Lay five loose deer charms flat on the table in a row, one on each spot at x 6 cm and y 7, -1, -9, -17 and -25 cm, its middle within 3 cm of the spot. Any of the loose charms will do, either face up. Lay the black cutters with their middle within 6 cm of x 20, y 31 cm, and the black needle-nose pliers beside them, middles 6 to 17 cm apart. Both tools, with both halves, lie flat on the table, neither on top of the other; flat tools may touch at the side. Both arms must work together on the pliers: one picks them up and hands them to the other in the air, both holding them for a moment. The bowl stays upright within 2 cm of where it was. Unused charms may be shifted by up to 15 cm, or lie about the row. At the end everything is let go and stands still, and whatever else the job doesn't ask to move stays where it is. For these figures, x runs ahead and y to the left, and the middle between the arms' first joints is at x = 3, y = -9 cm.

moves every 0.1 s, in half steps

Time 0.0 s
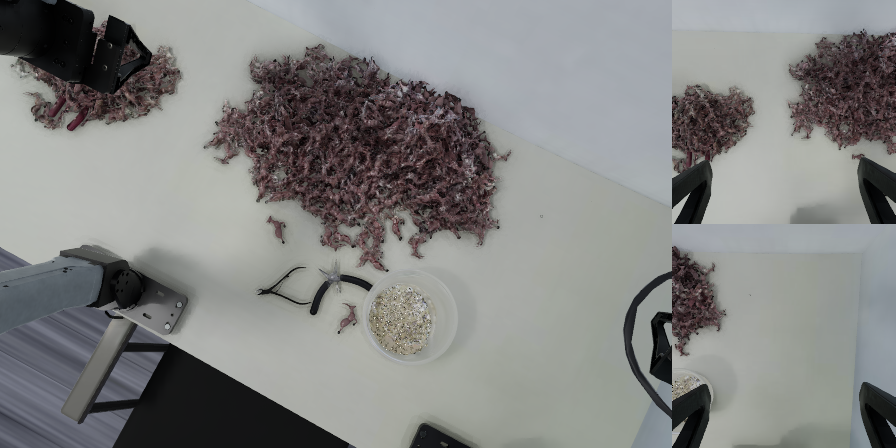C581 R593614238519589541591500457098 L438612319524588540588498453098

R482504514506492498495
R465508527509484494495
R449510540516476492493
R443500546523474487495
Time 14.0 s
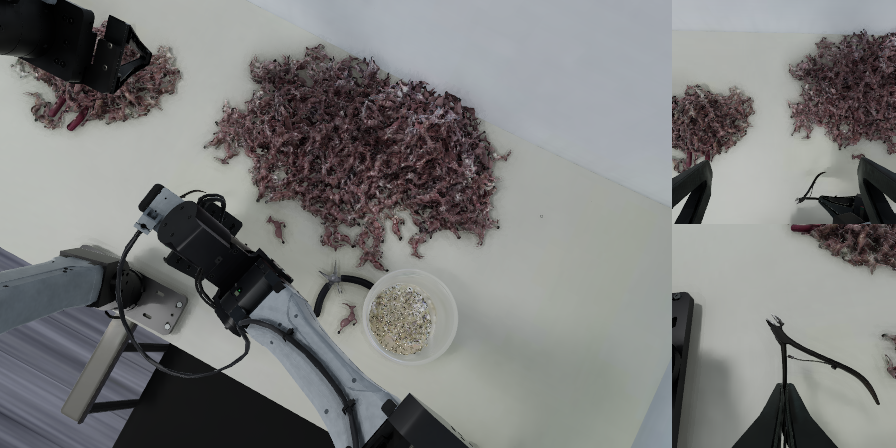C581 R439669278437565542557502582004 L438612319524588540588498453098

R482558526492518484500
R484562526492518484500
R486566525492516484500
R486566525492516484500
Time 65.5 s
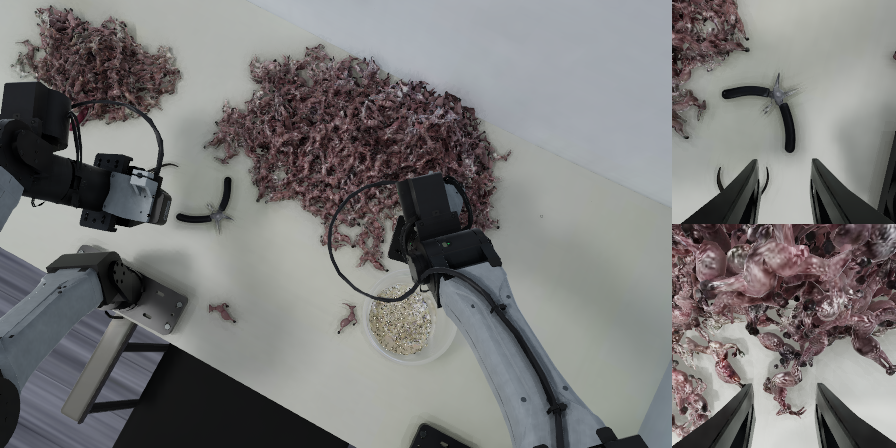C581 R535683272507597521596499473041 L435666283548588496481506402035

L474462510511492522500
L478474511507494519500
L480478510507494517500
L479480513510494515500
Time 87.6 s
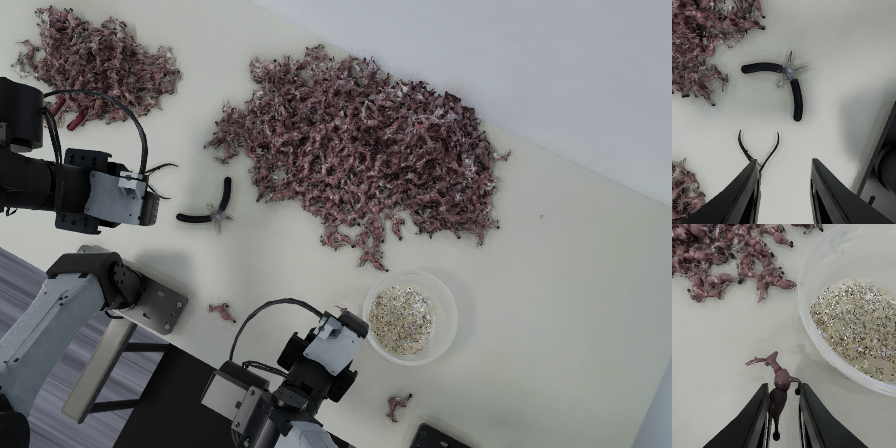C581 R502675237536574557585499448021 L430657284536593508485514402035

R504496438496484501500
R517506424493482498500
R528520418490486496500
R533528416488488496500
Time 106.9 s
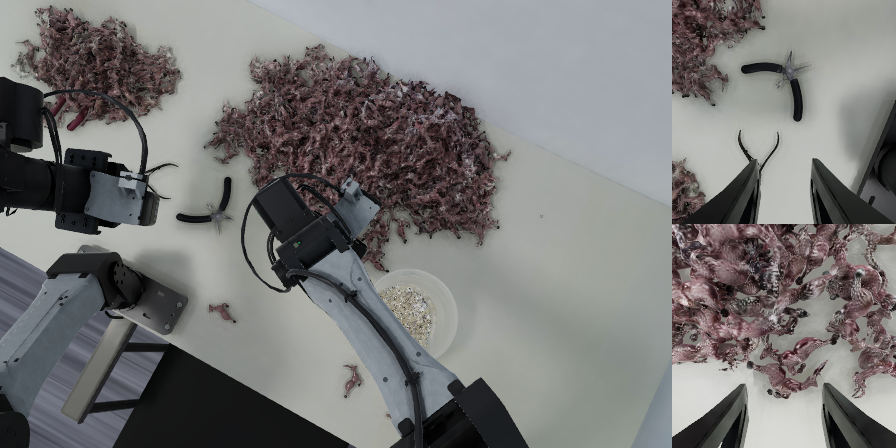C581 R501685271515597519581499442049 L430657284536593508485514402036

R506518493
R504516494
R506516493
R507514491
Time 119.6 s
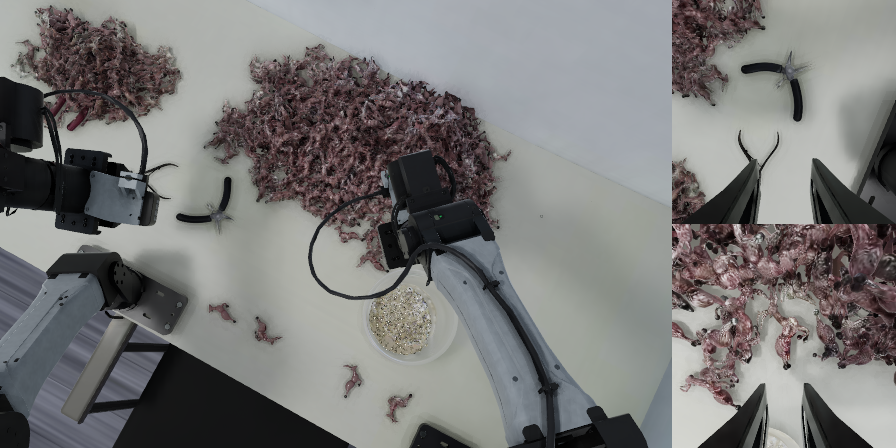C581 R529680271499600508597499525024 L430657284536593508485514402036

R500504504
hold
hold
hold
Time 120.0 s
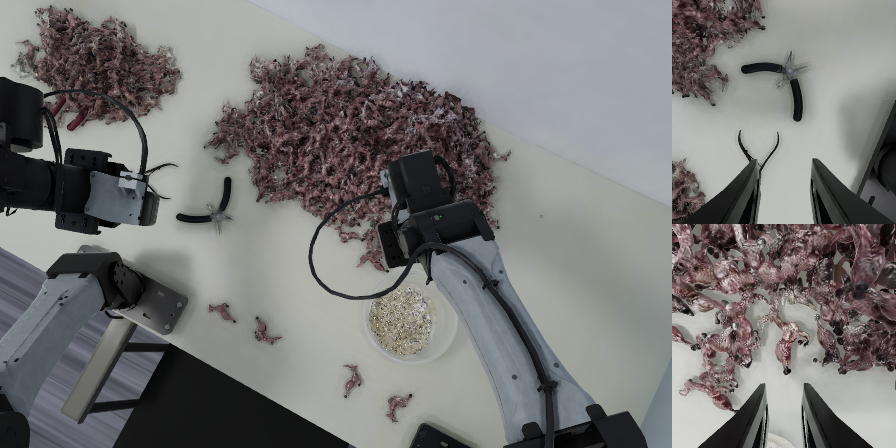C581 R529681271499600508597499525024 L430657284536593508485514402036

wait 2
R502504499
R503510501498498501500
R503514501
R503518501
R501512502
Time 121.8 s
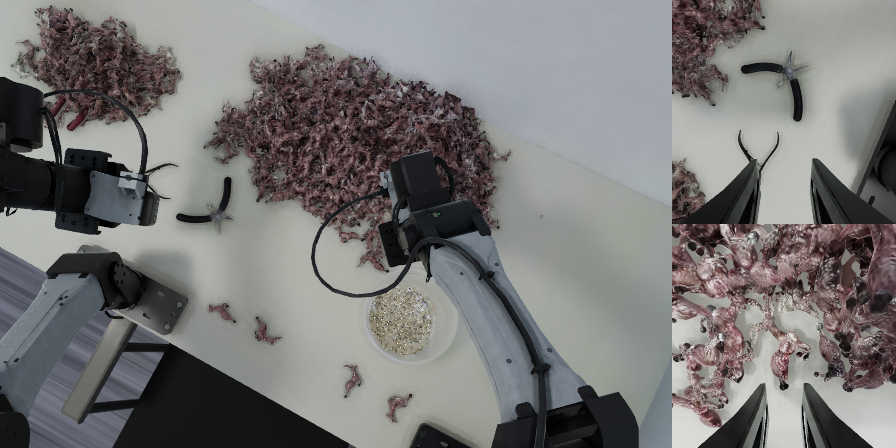C581 R530685271498600507596500527024 L430657284536593508485514402036

R498512501
R498512501
R498510501
R498506501
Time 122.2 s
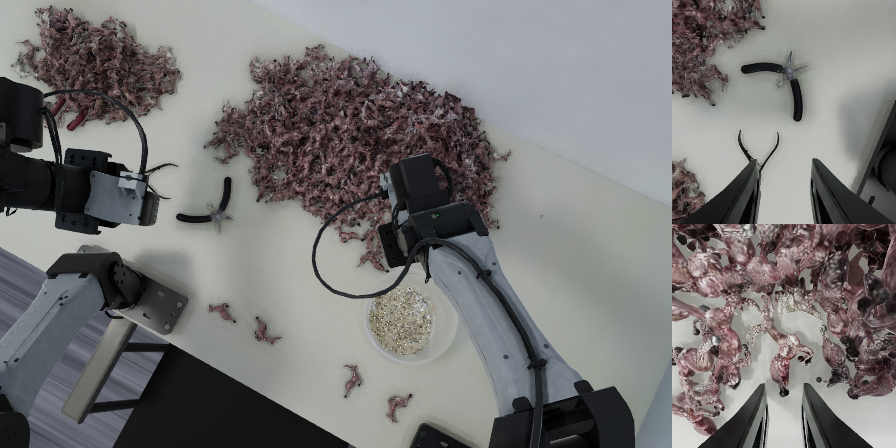C581 R530687271498600507596500527024 L430657284536593508485514402036

hold
hold
R498502501501500502495
R498502501500500500495
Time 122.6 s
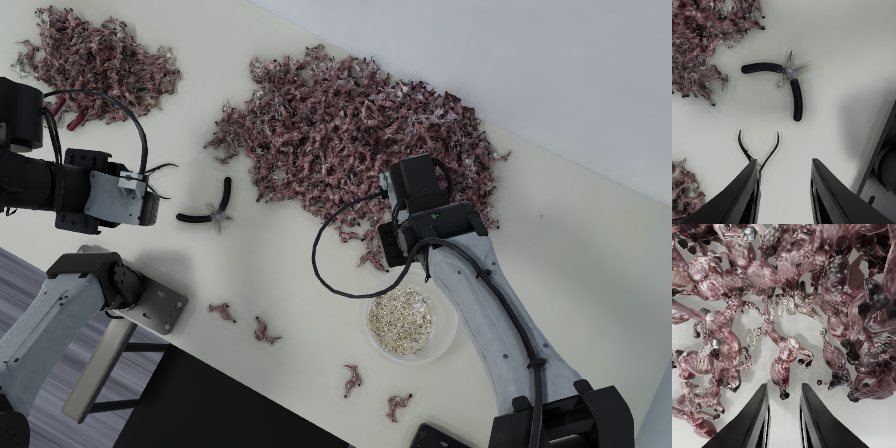C581 R529687272498600508596500527021 L430657284536593508485514402036

R500500500500500500490
R500500500500500500490
R500500500500500500492
R500500500500500500494
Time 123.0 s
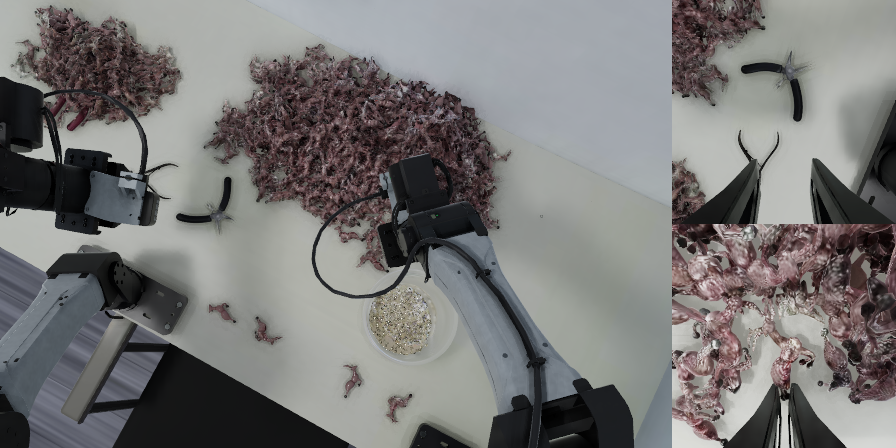C581 R529687272498600508596500527008 L430657284536593508485514402036

R500500500500500500495
R500500500502500499495
R500500500502500499495
R502500499502500499495
R502488499502500499505
R502476499
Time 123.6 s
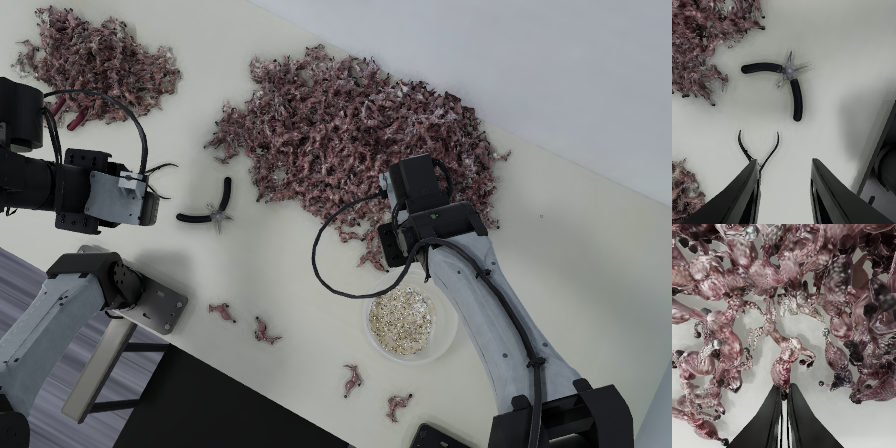C581 R529687272498600508596500527007 L430657284536593508485514402036

R502458499
R501440502
R501428502
R500420504
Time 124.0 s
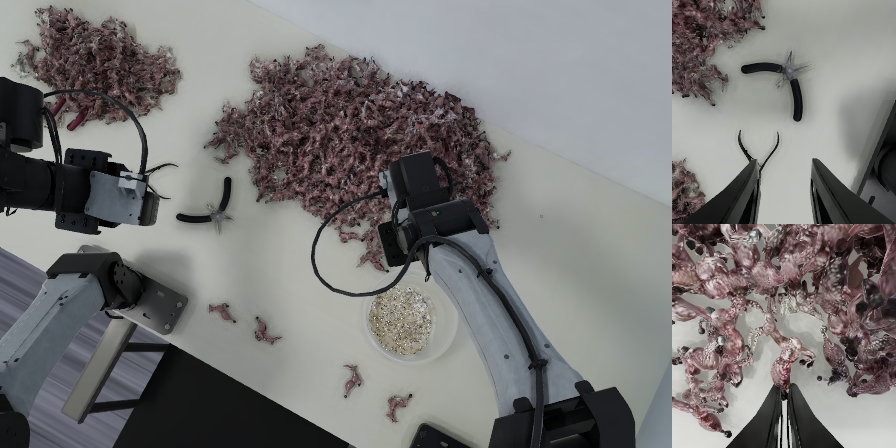C581 R529685272498600507596500527007 L430657284536593508485514402036

R501428502
R501438502
R501448497
R502452499
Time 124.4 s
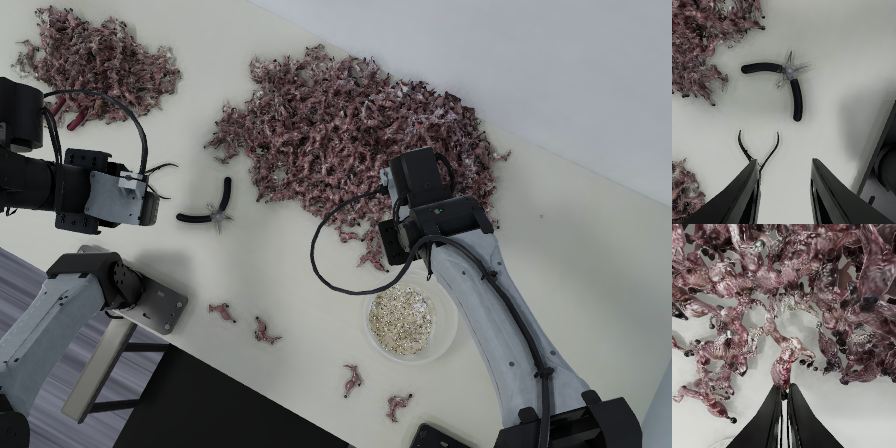C581 R529683272498600507596500527007 L430657284536593508485514402036

R501452502
R501452502
R501458504
R500474500
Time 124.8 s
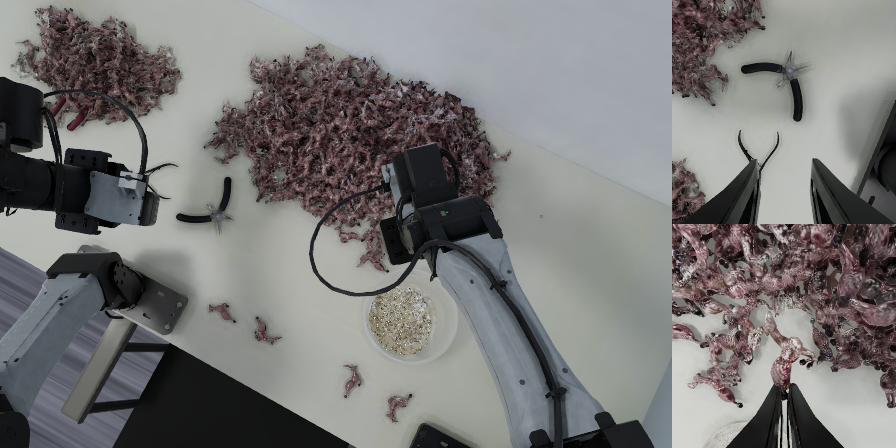C581 R529677272497599510596500527007 L430657284536593508485514402036

R501492497
R500504496
R499506498
R498506501
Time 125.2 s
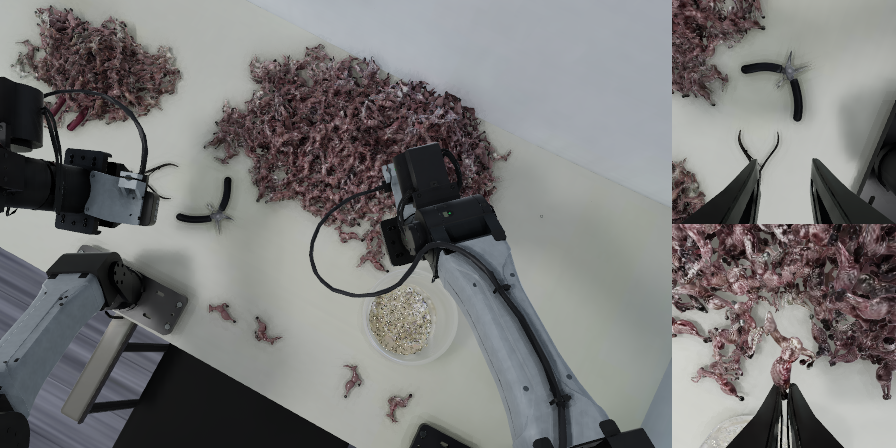C581 R529676272497600509596500527007 L430657284536593508485514402036

R499506503
R501506502
R501506502
R498504501
R498504501
R500504500
R501504502
R501504502
R498504501
R498504501
R500504500
R501504502
R501504502
R478500489500488500500
R459496478502478499500
R438494464502466499500
R425492452504458499500
R444488462506466500500
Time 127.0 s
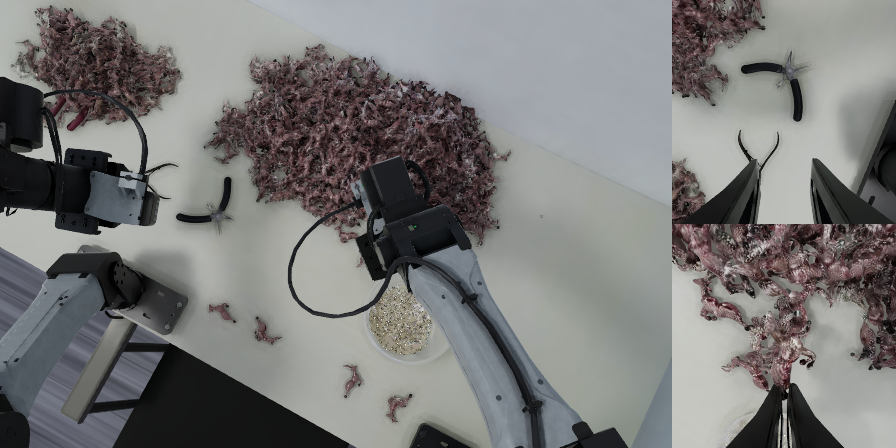C581 R520678266497600506591500541007 L430657284536593508485514402036

R447480463509466501500
R443476460510462503500
R454480466510468503500
R450482455508464503500
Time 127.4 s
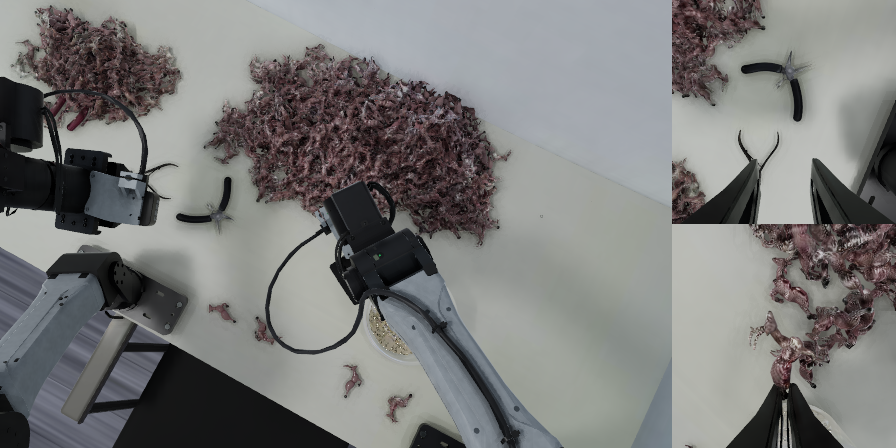C581 R511677260496600506583500556007 L430657284536593508485514402036

R451484448508464503500
R459482452506468504500
R460482443507466506500
R466484436505464507500
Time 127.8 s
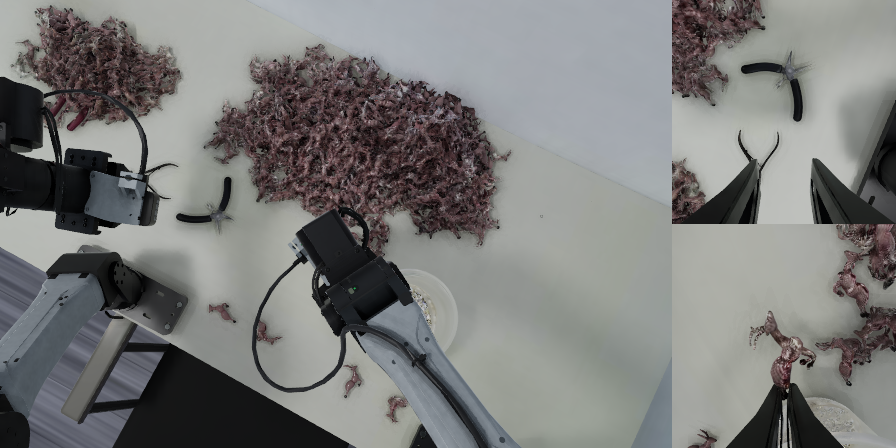C581 R505676252495600506573499569007 L430657284536593508485514402036

R471486432503466507500
R466490425501462508500
R468496420500462506500
R475498430500466506500
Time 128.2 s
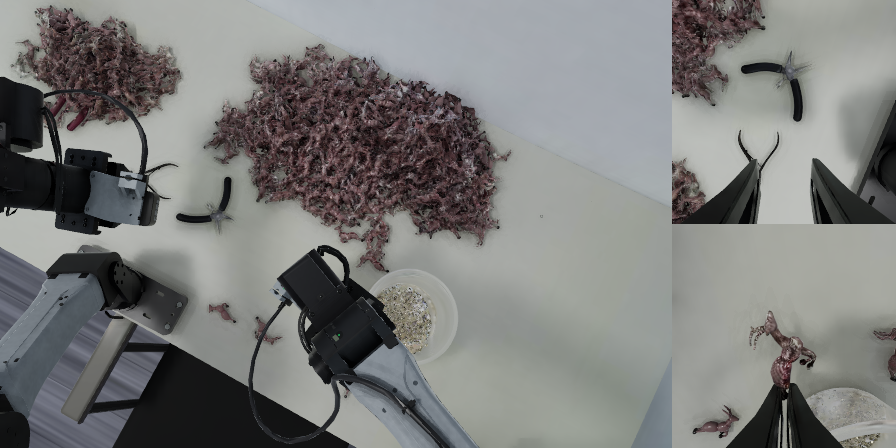C581 R501677240494600504559500580007 L430657284536593508485514402036

R474504429500464506500
R477510432501462508500
R480510439501466508500
R479512448501468508500
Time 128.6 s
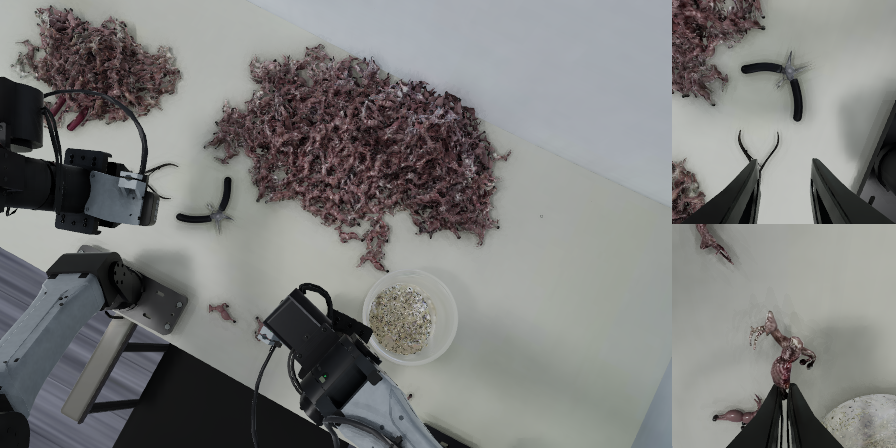C581 R499680229494600501545502589007 L430657284536593508485514402036

R481510458503472507500
R481512462503474507500
R484510465503478507500
R486506475503482507500
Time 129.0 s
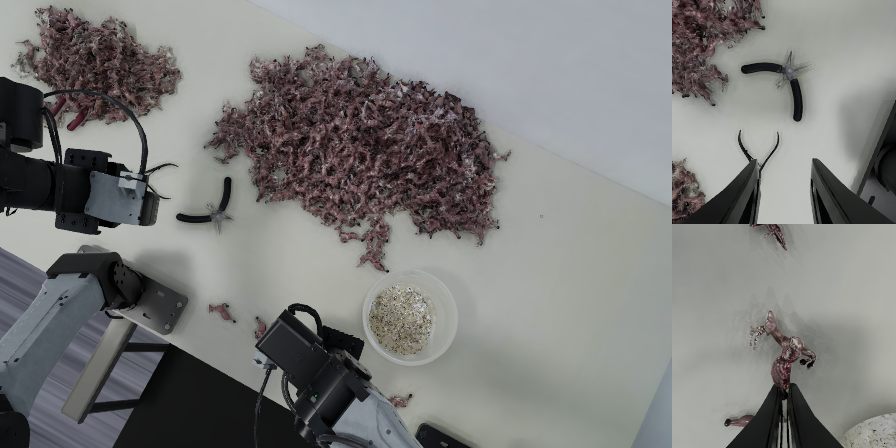C581 R497683224495600500535502594007 L430657284536593508485514402036

R489506483503488507500
R490506491504492509500
R491510493501494508500
R491512495501494508500
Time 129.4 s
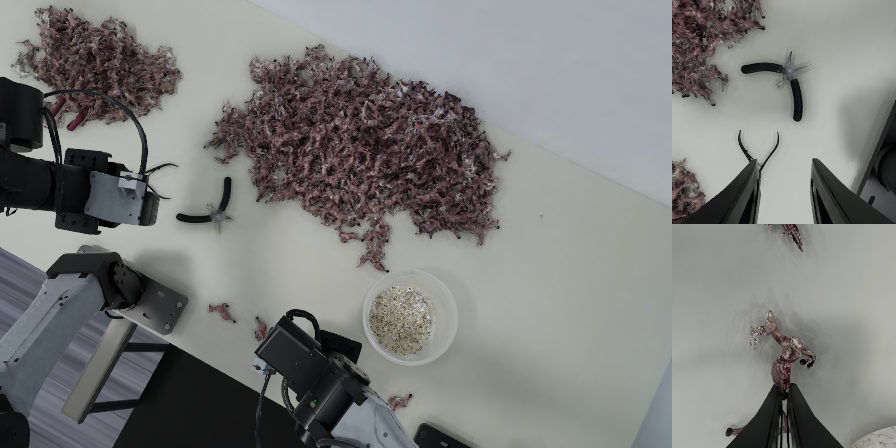C581 R496685223493600501533501594007 L430657284536593508485514402036

R491514493500494506500
R494516491500494504500
R496512491500494504500
R498512490499494503500
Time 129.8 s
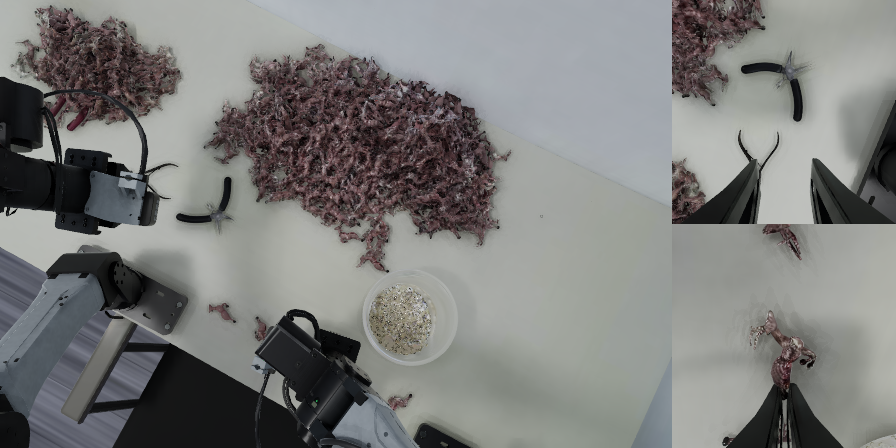C581 R496686223492600502533501595007 L430657284536593508485514402036

R497510488
R497508488
R500508489
R500508489
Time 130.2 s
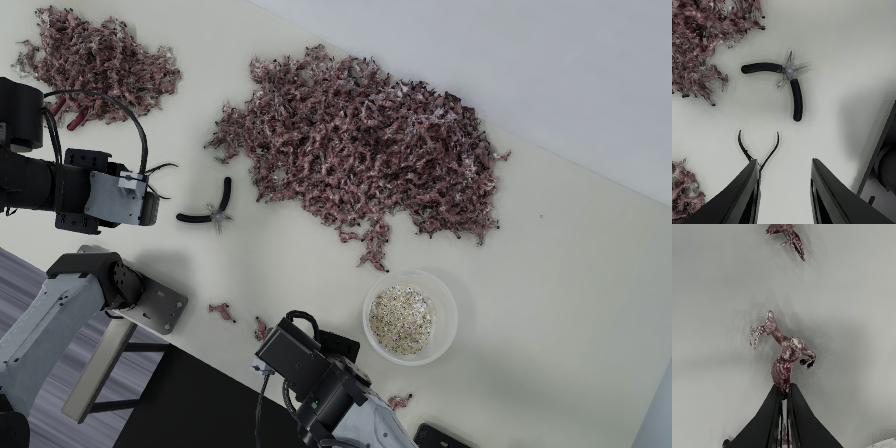C581 R496686223492600502532501595007 L430657284536593508485514402036

R501506491
R498504494
R499502496
hold
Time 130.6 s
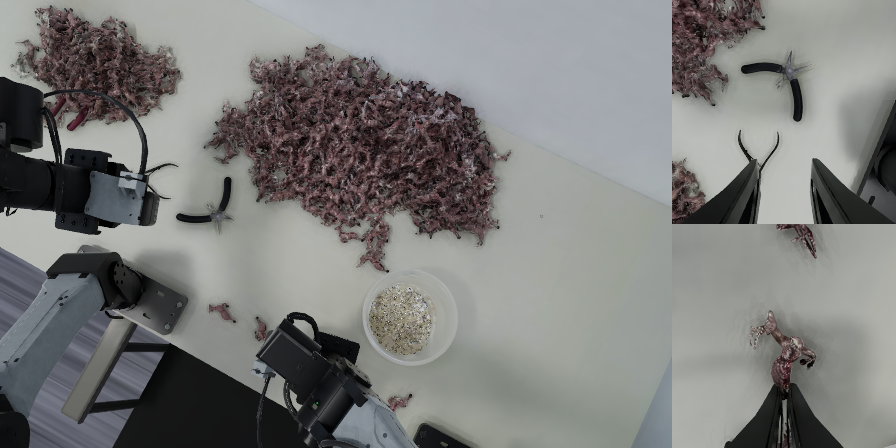C581 R495687222491600501530502595007 L430657284536593508485514402036

hold
hold
hold
R500498500500502500514
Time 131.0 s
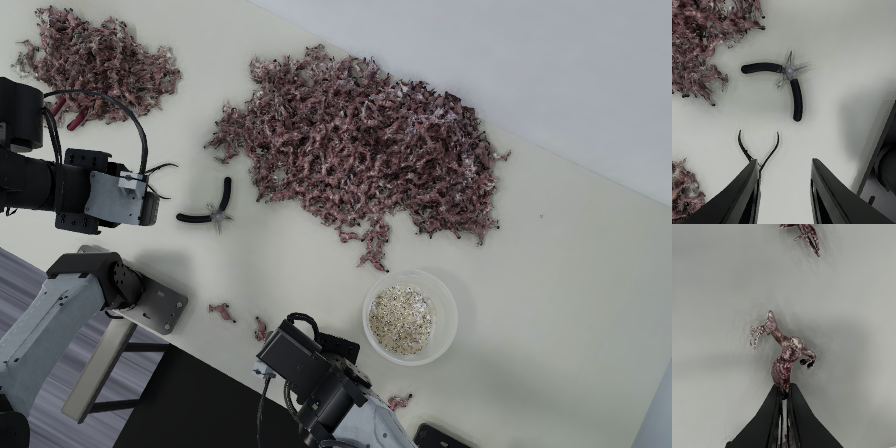C581 R495687222491600501530502595009 L430657284536593508485514402036

R500498500500502500514
R500500500500502500509
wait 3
R502478499
R504458500
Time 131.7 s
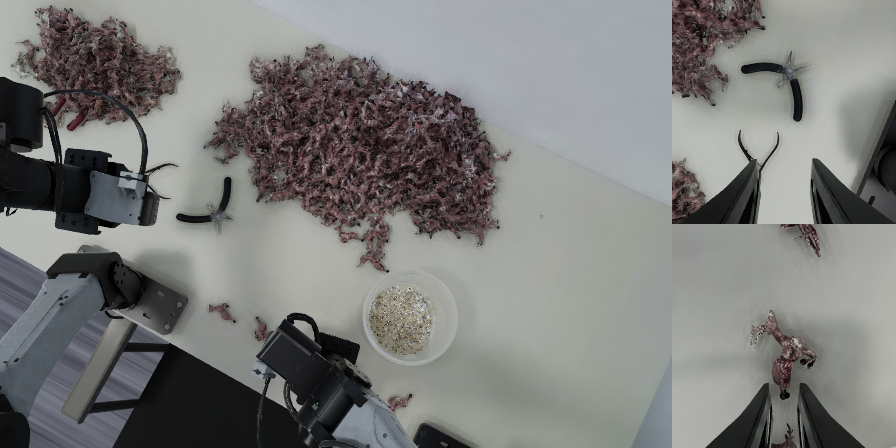C581 R496687222491600501530502595019 L430657284536593508485514402036

R500436500
R498414501
R495400498501502504512
R498402490500502500512
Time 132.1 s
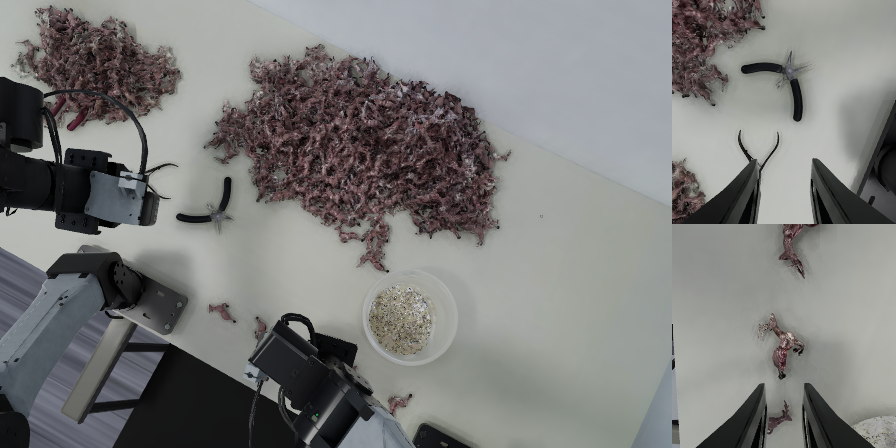C581 R493677223488599503529501596028 L430657284536593508485514402036

R504402483497502499514
R506402483497502499509
R509408484496504495505
R510414483495504493500
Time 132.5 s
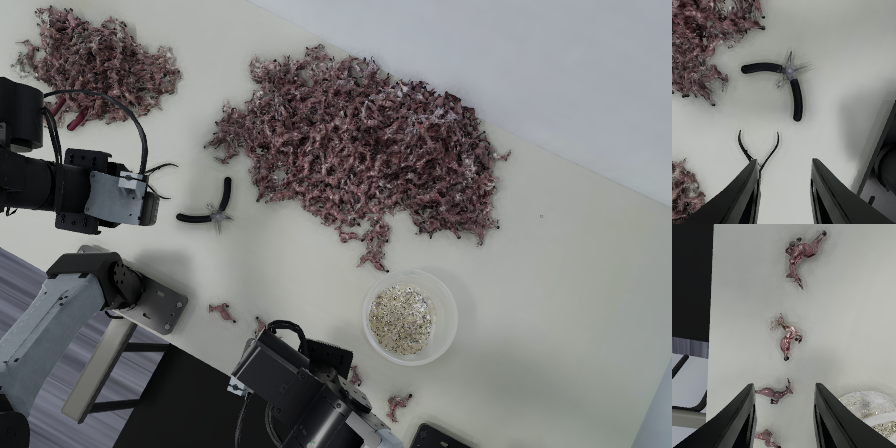C581 R491665222487599503529501596039 L430657284536593508485514402036

R513440484495504493500
R518462486495504493500
R521478487495504493500
R516478492496504495500
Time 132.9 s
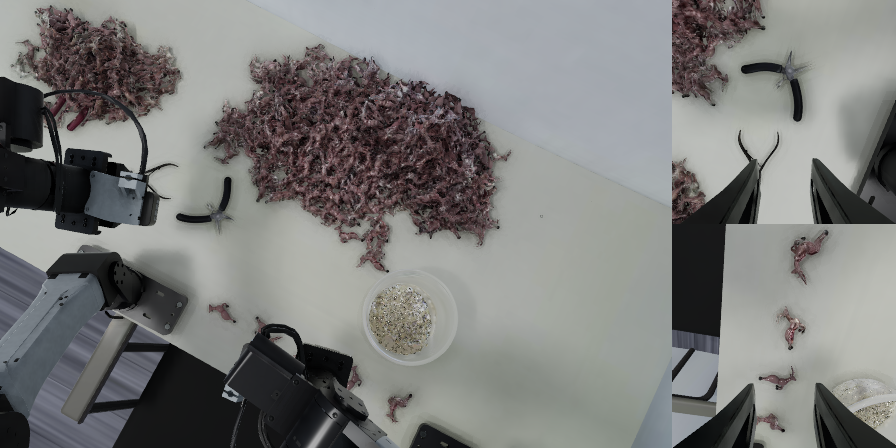C581 R492661221490599501529502596039 L430657284536593508485514402036

R510478494
R507478497
R506482498
R504488499
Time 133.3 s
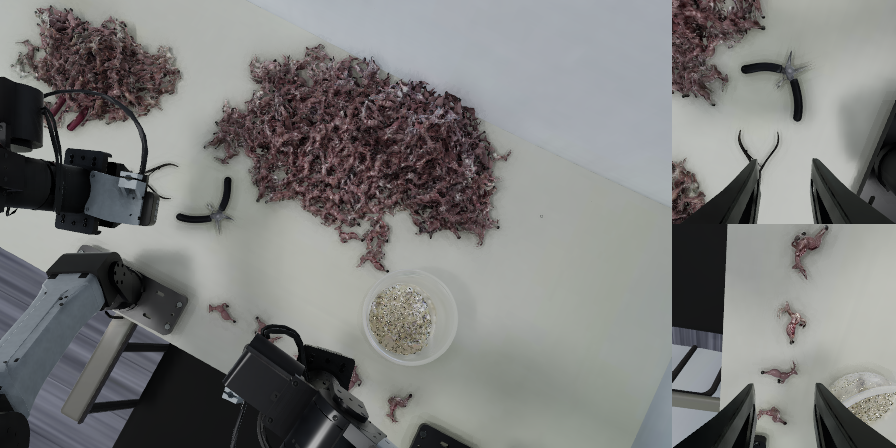C581 R493660221491600500530502595039 L430657284536593508485514402036

R504492499
R501492502
R499494503
hold
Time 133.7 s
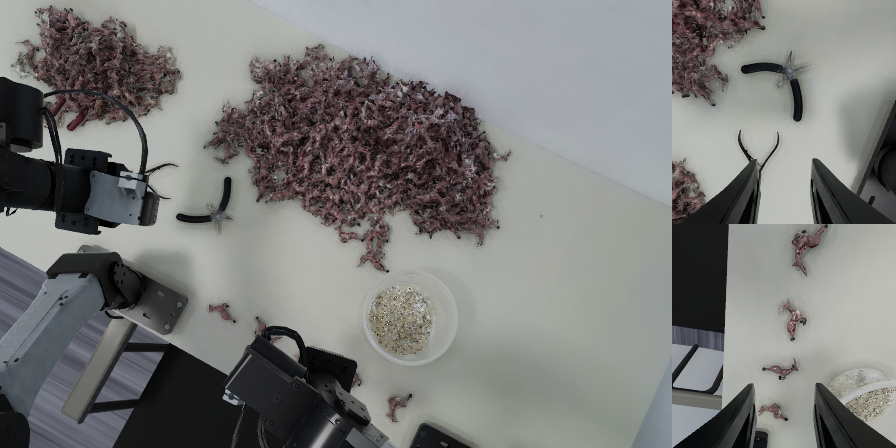C581 R493658220491600500530502595039 L430657284536593508485514402036

hold
hold
hold
hold
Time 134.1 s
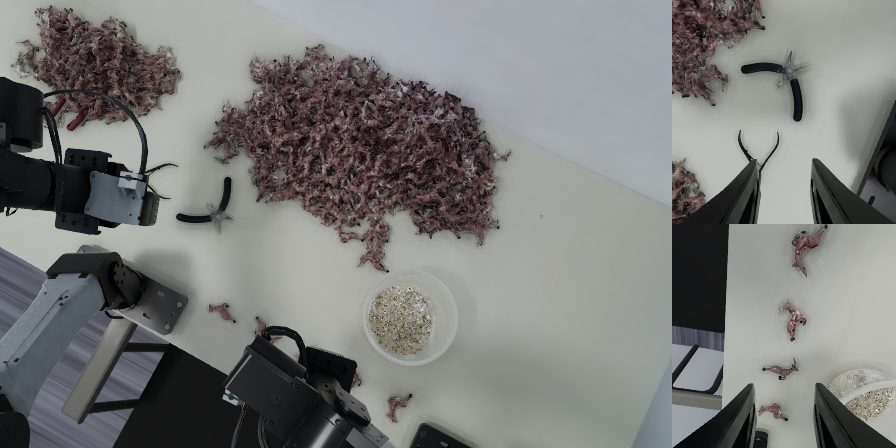C581 R493658220491600500530502595039 L430657284536593508485514402036

hold
hold
hold
hold
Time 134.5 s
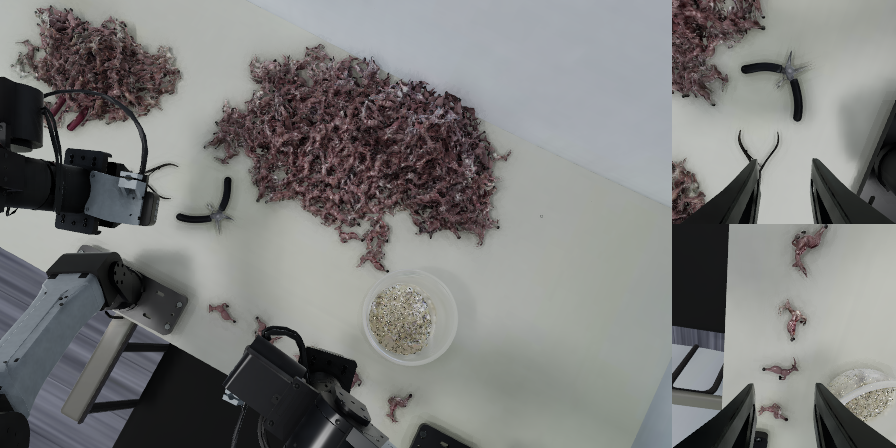C581 R493658220491600500530502595039 L430657284536593508485514402036

hold
hold
hold
hold
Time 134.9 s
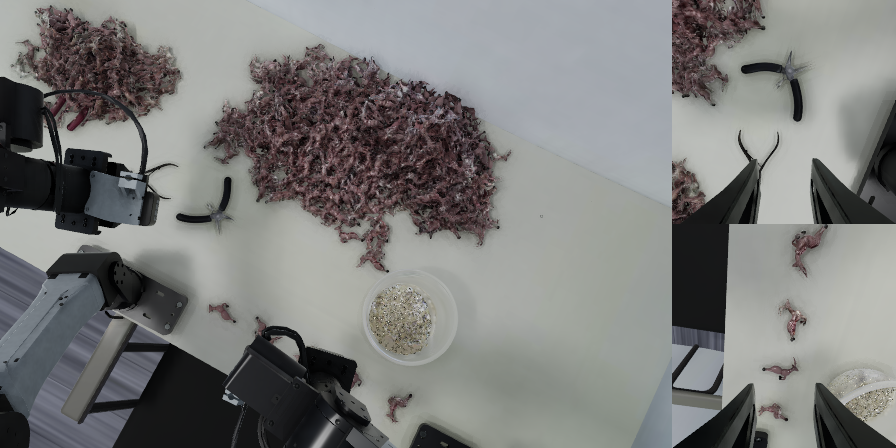C581 R493658220491600500530502595039 L430657284536593508485514402036

done
